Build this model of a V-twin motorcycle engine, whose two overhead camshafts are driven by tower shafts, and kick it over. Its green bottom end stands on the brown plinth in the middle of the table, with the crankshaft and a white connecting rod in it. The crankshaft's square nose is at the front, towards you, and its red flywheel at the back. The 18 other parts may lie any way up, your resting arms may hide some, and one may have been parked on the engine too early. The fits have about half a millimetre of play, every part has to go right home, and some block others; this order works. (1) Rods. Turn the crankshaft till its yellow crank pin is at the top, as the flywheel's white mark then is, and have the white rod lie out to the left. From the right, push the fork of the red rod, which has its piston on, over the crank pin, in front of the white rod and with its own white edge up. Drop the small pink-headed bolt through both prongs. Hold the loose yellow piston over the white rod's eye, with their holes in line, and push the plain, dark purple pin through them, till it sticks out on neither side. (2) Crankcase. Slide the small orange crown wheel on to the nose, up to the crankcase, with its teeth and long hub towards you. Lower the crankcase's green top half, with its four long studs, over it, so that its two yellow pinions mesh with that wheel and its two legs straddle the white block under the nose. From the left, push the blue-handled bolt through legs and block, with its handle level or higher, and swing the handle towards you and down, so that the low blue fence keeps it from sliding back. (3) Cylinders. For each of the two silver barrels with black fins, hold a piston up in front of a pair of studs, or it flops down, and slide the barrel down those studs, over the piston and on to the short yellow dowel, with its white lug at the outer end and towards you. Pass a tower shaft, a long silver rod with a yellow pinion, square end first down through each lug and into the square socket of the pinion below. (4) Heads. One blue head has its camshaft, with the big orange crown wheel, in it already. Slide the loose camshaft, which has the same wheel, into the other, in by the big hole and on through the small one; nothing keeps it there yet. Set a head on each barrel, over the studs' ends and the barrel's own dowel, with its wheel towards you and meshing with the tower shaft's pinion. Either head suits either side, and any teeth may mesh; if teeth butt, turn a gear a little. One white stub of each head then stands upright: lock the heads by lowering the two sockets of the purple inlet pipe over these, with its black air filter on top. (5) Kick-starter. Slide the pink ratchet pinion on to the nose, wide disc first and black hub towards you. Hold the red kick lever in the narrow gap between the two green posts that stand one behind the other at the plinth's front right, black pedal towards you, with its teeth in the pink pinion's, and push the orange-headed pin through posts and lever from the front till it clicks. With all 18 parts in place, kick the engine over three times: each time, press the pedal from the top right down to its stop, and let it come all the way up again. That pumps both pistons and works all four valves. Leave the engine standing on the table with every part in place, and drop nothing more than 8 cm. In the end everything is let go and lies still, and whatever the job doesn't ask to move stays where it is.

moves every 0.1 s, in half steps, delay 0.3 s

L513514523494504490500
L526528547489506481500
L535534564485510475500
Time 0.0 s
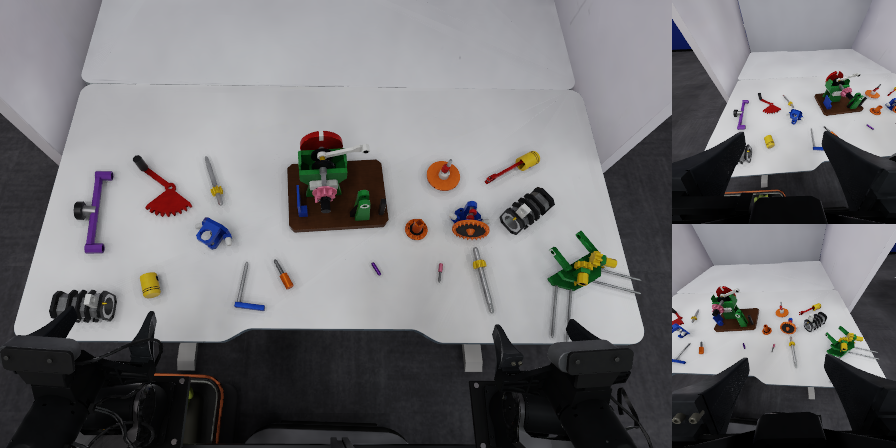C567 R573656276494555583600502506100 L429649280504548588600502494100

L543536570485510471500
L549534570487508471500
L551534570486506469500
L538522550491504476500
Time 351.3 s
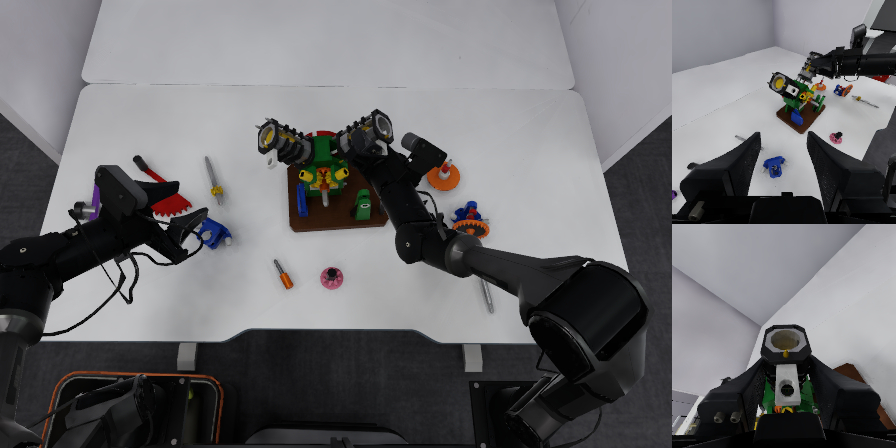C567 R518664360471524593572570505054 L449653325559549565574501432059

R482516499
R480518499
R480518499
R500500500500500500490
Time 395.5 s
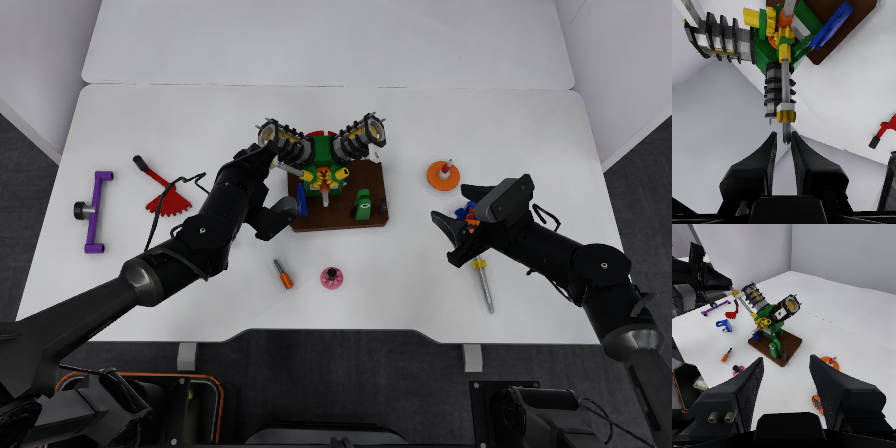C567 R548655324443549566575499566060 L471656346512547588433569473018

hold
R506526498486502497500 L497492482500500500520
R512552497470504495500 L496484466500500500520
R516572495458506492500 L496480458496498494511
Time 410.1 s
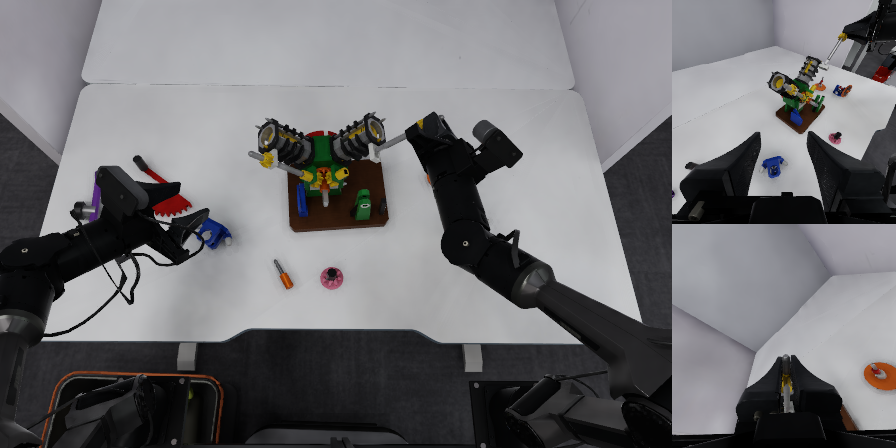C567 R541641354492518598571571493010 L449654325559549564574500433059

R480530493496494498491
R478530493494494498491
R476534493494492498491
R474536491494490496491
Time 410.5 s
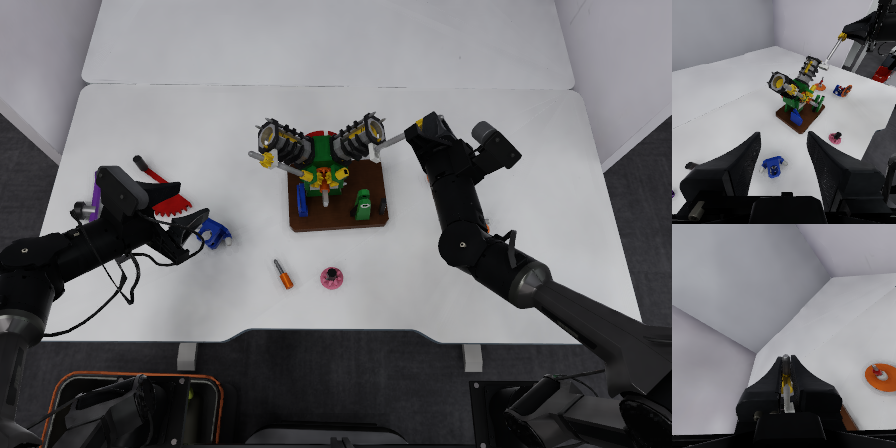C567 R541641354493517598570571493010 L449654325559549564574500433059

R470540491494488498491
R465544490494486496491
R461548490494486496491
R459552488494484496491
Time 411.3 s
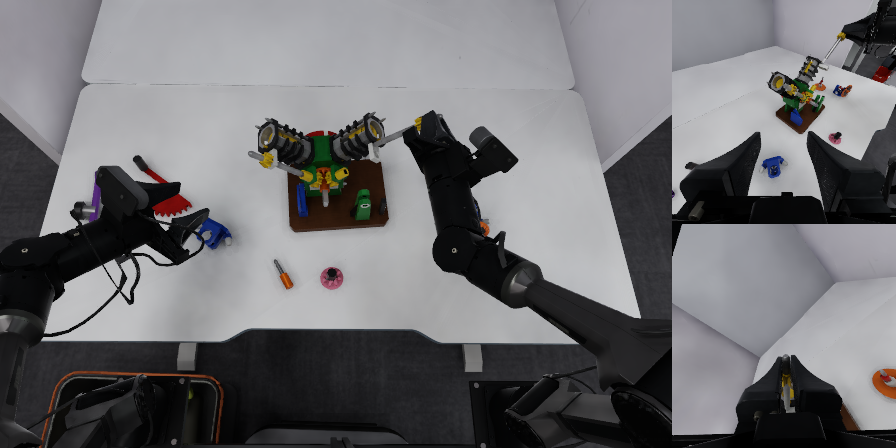C567 R541641354493509599570571498010 L449654325559549564574500433059

R494506498
R494506498
R496504498
R498502500
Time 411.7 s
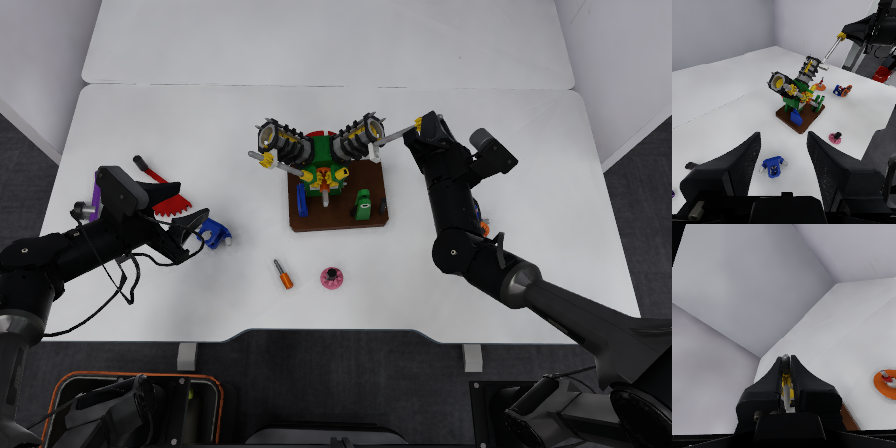C567 R541641354493510599570572498010 L449654325559549564574500433059

R502502498496496500491
R502500498494496498491
R504500496490494498491
R504500494488492497491
R506502494486494497491
R508500494484494497491
R506500496488496499491
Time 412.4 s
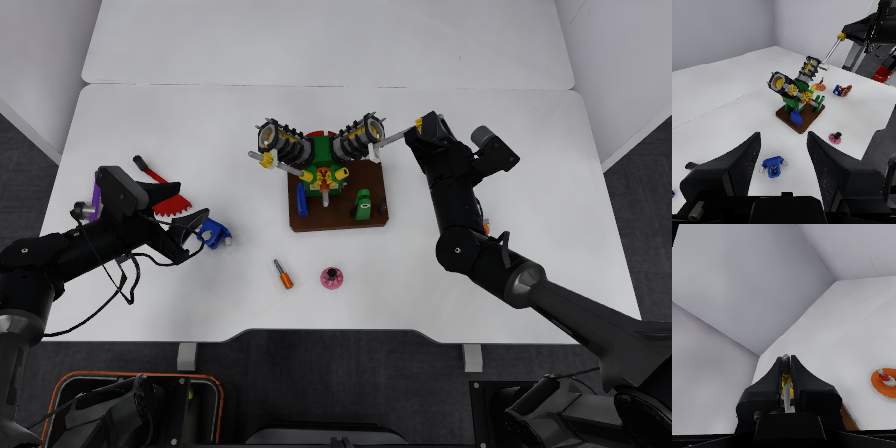C567 R541641354491514599571571497010 L449654325559549564574500433059

R506498496492496500491
R504496496
R504492498
R504492498
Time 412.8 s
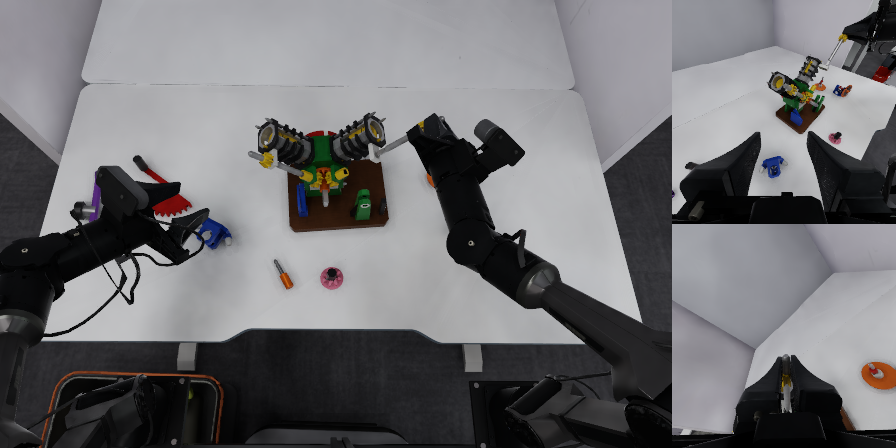C567 R542642353489521597572569493010 L449654325559549564574500433059

R504492498
R504492498
R502496498
hold
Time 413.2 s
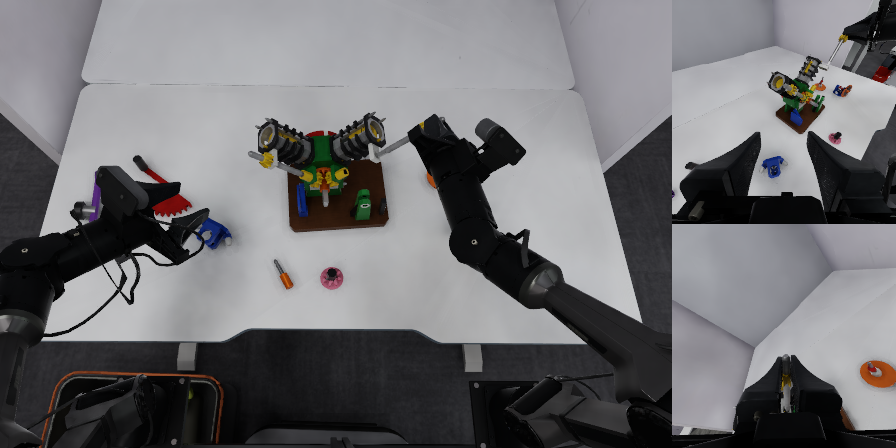C567 R542642353488522597572569493010 L449654325559549564574500433059

hold
hold
R498500500
R496502500502502500491
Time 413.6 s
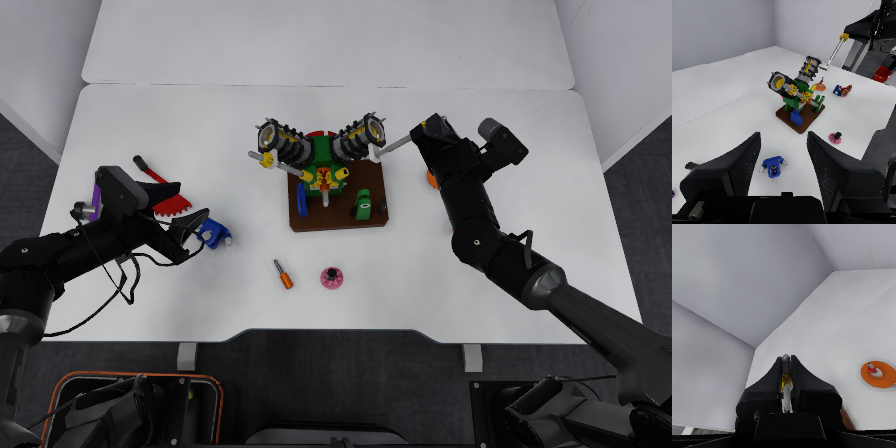C567 R542641353488521597571570493010 L449654325559549564574500433059

R496502500
R496502500
R496504500
R498504500
R498506500
R498506502
R498506502
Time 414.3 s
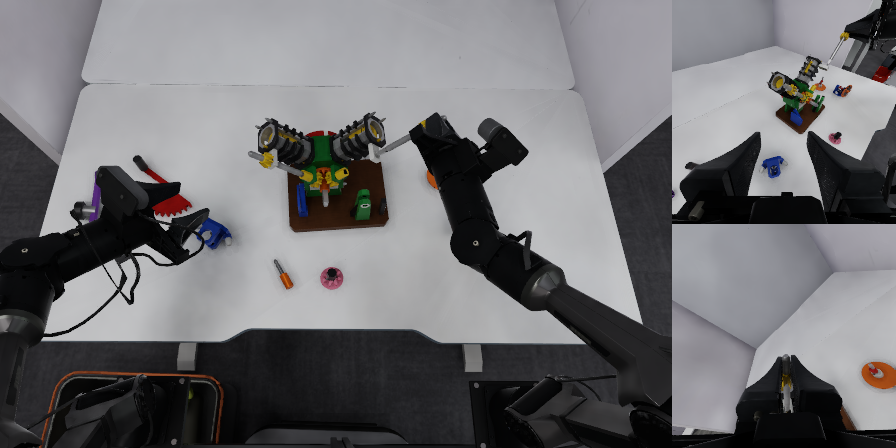C567 R542640353489520597571570494010 L449654325559549564574500433059

R498506502
R498504500
hold
hold
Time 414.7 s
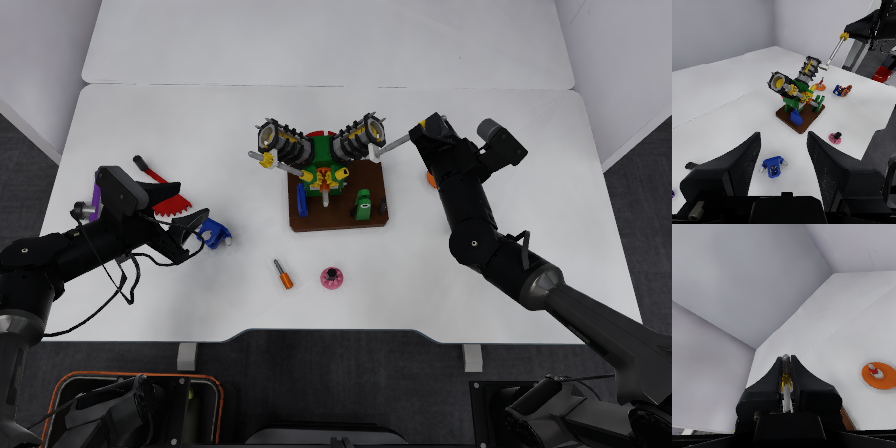C567 R542641353489520597572570493010 L449654325559549564574500433059

hold
R502502500
R504502502
R502504502
R500504500
R498504500
R496504498
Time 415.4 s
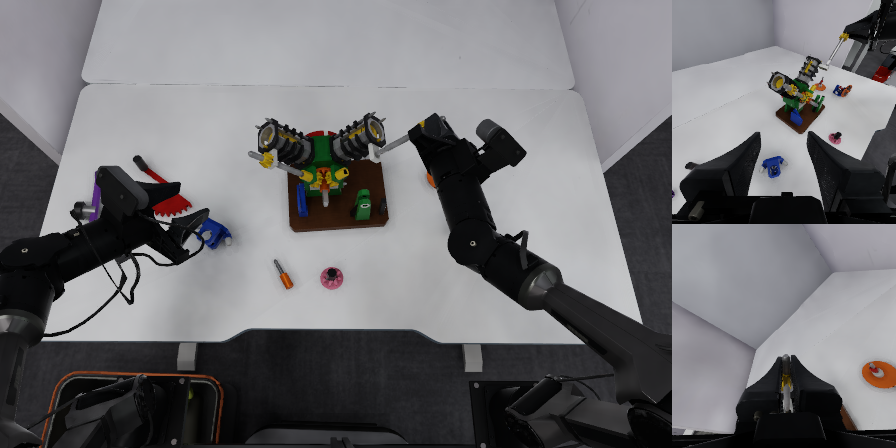C567 R542641353489520597571570493010 L449654325559549564574500433059

R496506498
R494506498
R494508498
R492510498
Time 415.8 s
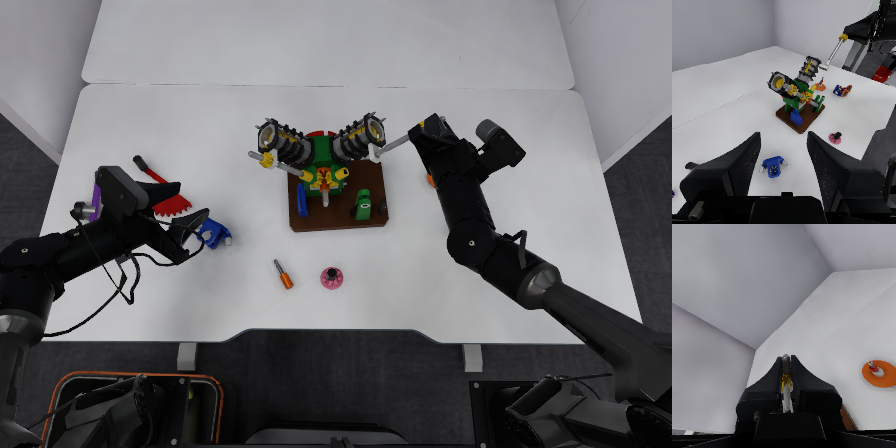C567 R541641353490520597571571493010 L449654325559549564574500433059

R490510496
R488512497
R488510497
R488512499
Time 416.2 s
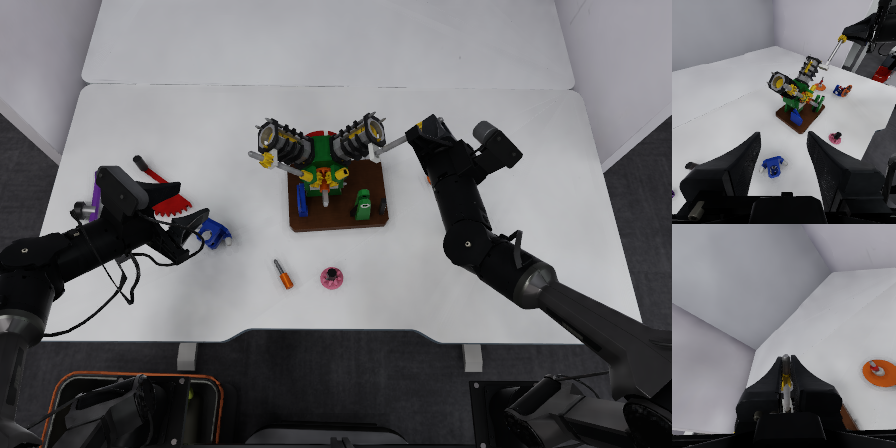C567 R541642353490520597571570493010 L449654325559549564574500433059

R486514499
R486514499
R484516499
R484518499
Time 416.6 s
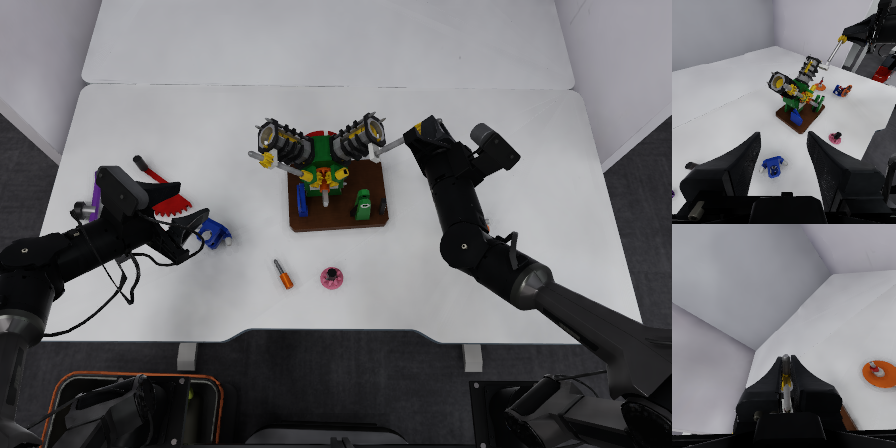C567 R541642353491519598571570493010 L449654325559549564574500433059

R482520499498494498491
R480522499498494498491
R500500500500500500491
hold
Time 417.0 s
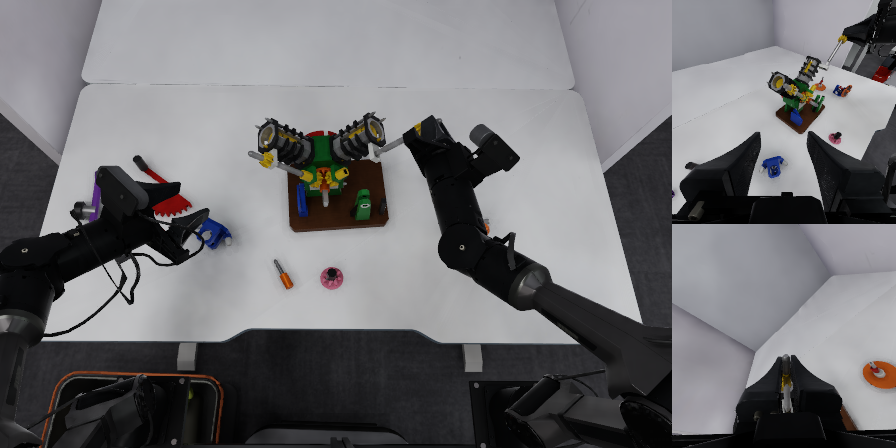C567 R541642353492518598571570493010 L449654325559549564574500433059

hold
hold
R494504502498496498491
R490504502496494498491
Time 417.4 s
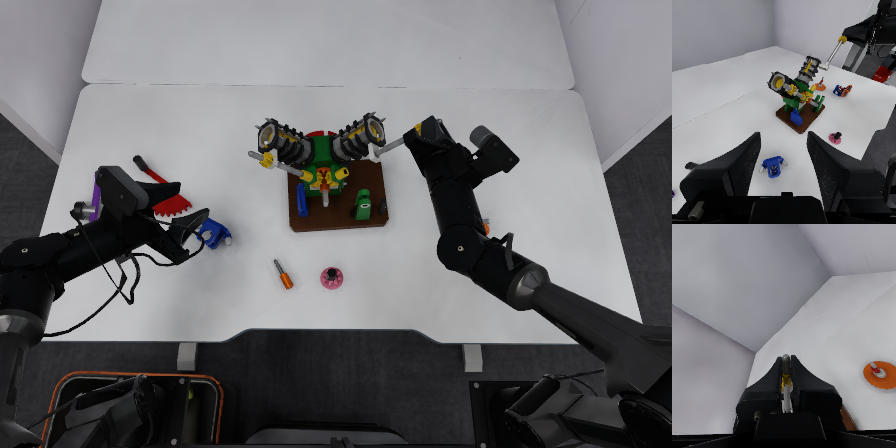C567 R541642353492518598571571493010 L449654325559549564574500433059

R486508501496494498491
R482510501498494498491
R484512501
R482514501
R482514499
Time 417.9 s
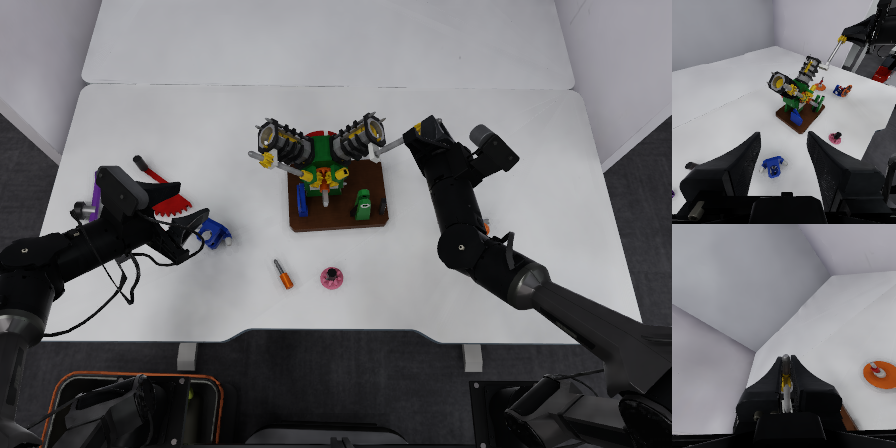C567 R541642353492518598571570493010 L449654325559549564574500433059

R480516499
R480518499496494498491
R478520499496494498491
R476522499496494500491
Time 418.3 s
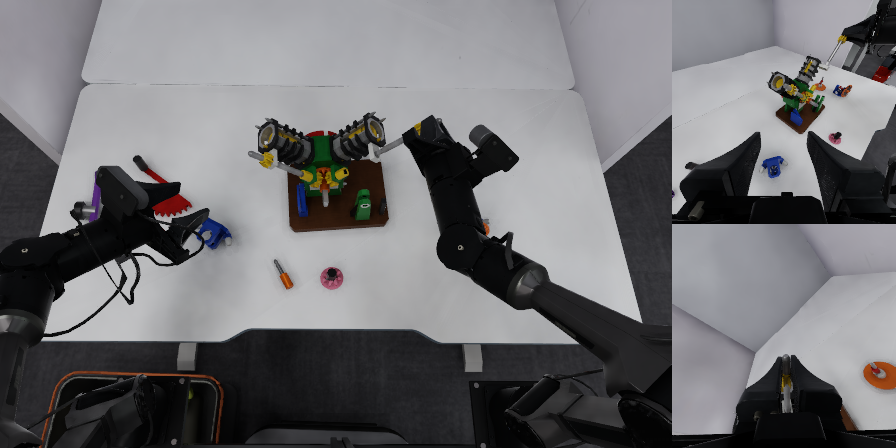C567 R541642353492518598571570493010 L449654325559549564574500433059

R474524499496494500491
R470528497496494500491
R466530498494492498491
R462534496494492498491
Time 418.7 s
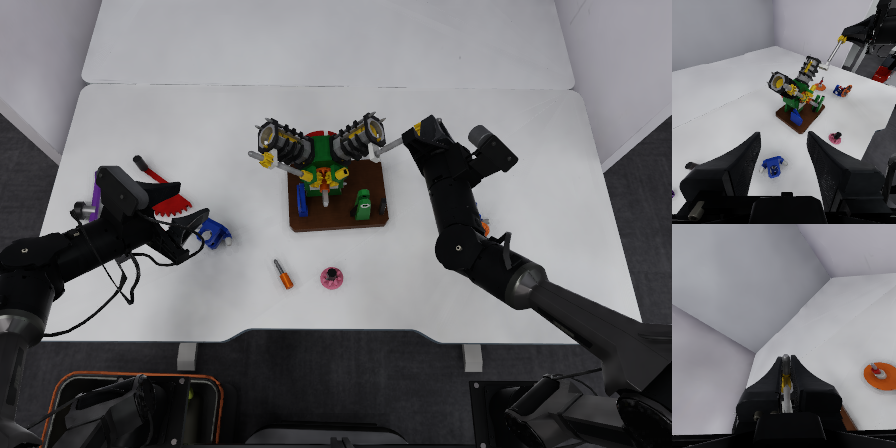C567 R541642353493517598571570493010 L449654325559549564574500433059

R458538496492490498491
R454542494492490500491
R452546494490488500491
R450550492488486501491
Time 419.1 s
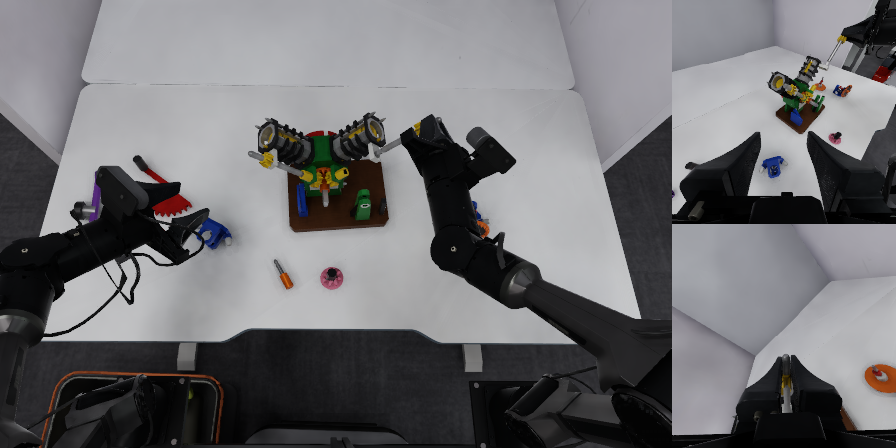C567 R540642354496514599571570493010 L449654325559549564574500433059

R452546492490488500491
R466526494496492498491
R468522492498492498491
R472520491498492498491
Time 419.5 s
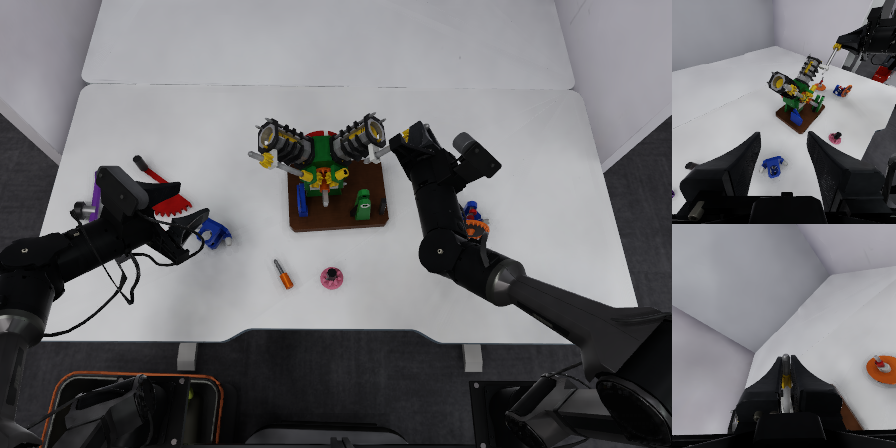C567 R536648354493518598570571492010 L449654325559549564574500433059

R472520493498494498491
R472520493498494498491
R474518493498494498491
R476516493
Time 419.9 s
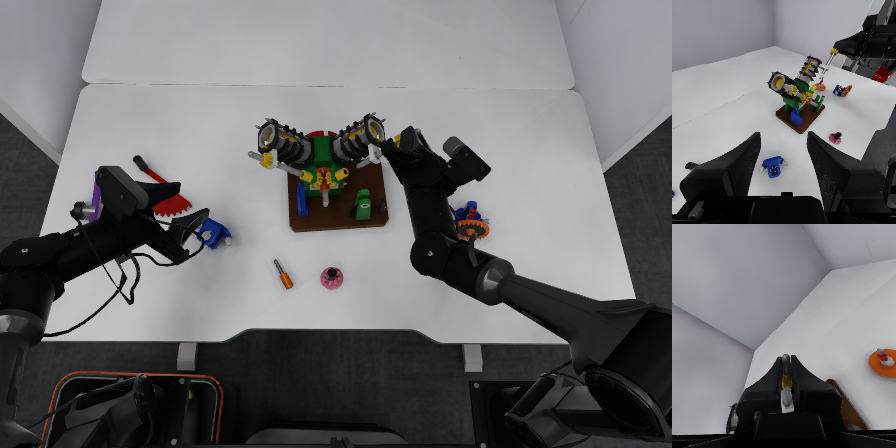C567 R533650354493519598570571492010 L449654325559549564574500433059

R478516493
R480514493
R484512495
R484510495
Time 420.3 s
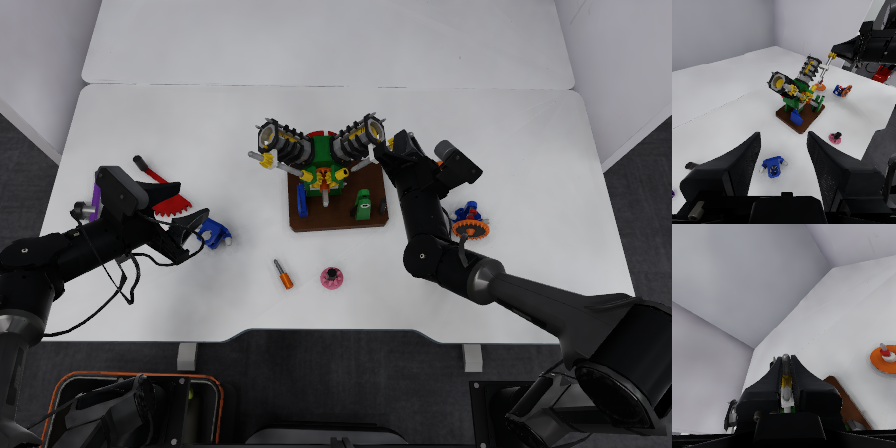C567 R531653353492519598571570492010 L449654325559549564574500433059

R484510495
R486510495
R486510495
R484510495
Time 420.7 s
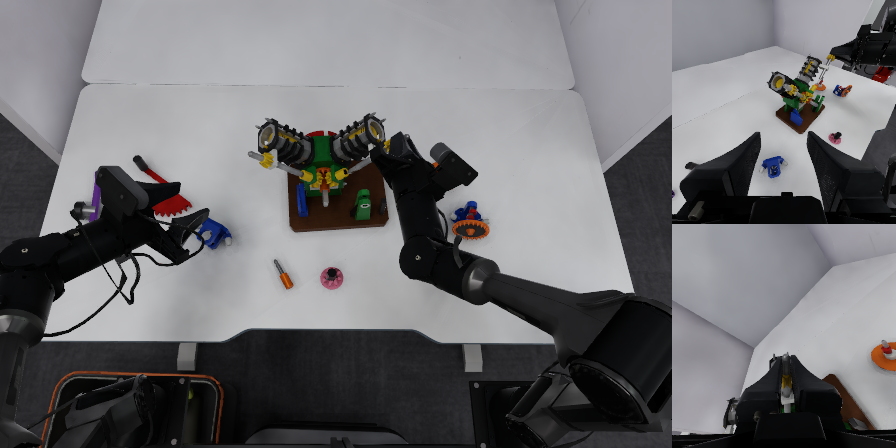C567 R530654353492519598571570492010 L449654325559549564574500433059

R482512495
R482514495
R482514495
R480514495
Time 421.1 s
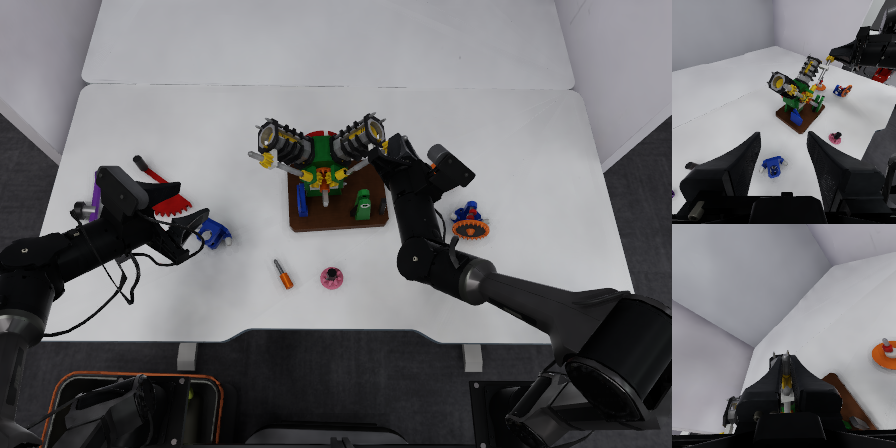C567 R529654353492519598571570492010 L449654325559549564574500433059

R480516495
R478518495498494500491
R476520495496494500491
R476520493496494498491
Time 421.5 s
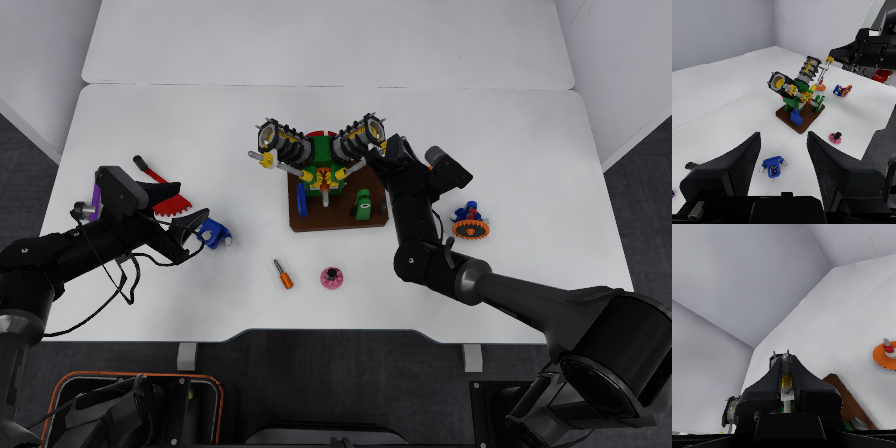C567 R529654353493518598571570493010 L449654325559549564574500433059

R474522493496492498491
R472524493494492498491
R472524493494492498491
R470526493494492498491
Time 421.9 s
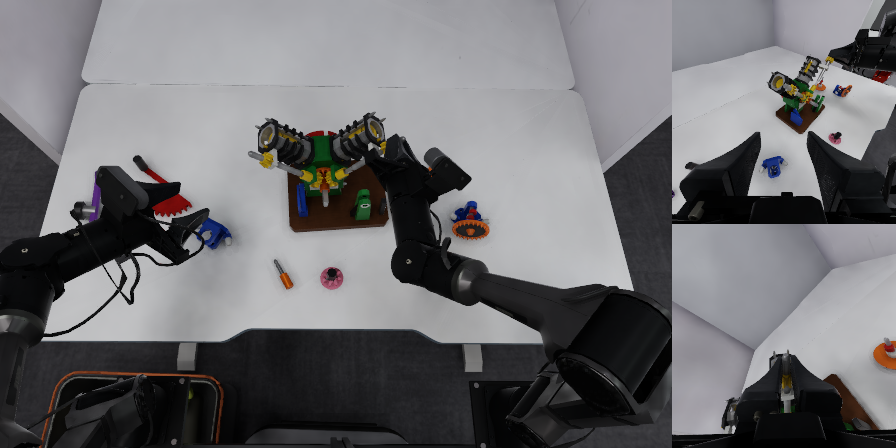C567 R529655353494516598571570493010 L449654325559549564574500433059

R470526493494490498491
R472524495492490498491
R472524495492490498491
R472524495492490498491
